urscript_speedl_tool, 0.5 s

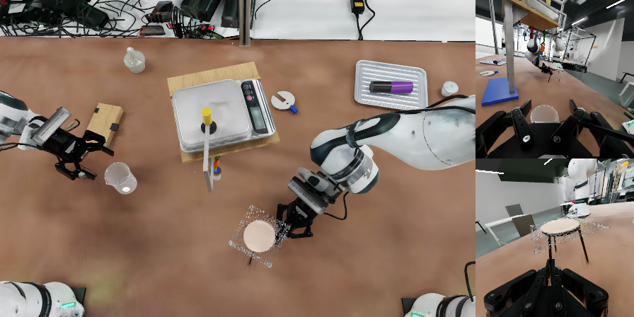R 103 964 190, -66 36 -66, -65 16 74, 6. L -385 870 379, 89 20 -42, -38 -20 -90, 86. Camera 1023, -1 91 42, 100 1 0

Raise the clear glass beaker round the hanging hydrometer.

speedl(in_tool([0.000, 0.001, -0.001, 0.00, 0.00, 0.00]), a=5) # right
rq_move(255) # right
speedl(in_tool([-0.042, -0.015, -0.025, 0.00, -0.03, 0.18]), a=5) # left
rq_move(5) # left
